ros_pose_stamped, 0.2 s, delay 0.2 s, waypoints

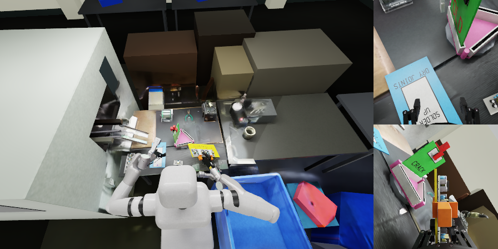R 363 -165 131, 90 44 -3, 24 -45 86, 24. L 422 168 93, 57 -30 -77, -47 -88 0, 69. Camera -110 -30 1330, 53 -2 -85, -6 -100 -2
right_pose: {position: {x: 0.3626, y: -0.1652, z: 0.1306}, orientation: {x: 0.525, y: 0.487, z: 0.669, w: 0.199}}
right_gripper: {position: 0.0239}
left_pose: {position: {x: 0.4221, y: 0.1678, z: 0.0925}, orientation: {x: 0.912, y: -0.227, z: 0.332, w: 0.082}}
left_gripper: {position: 0.0694}

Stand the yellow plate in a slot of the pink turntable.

right_pose: {position: {x: 0.4121, y: -0.1492, z: 0.1716}, orientation: {x: 0.533, y: 0.451, z: 0.704, w: 0.131}}
right_gripper: {position: 0.0000}
left_pose: {position: {x: 0.4223, y: 0.1680, z: 0.0925}, orientation: {x: 0.912, y: -0.227, z: 0.332, w: 0.082}}
left_gripper: {position: 0.0695}
